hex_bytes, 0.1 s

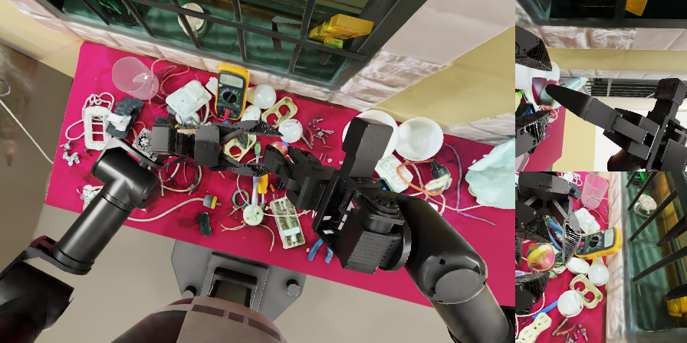R 33 554 40, -37 80 48, 90 44 -4, 38. L 32 563 41, 100 -7 -5, -5 -1 -100, 53. Camera 760, -2 100 0, 100 2 0

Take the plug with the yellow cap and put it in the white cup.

8218777D279B80C824FFF80A80B7967F97CE8126A5
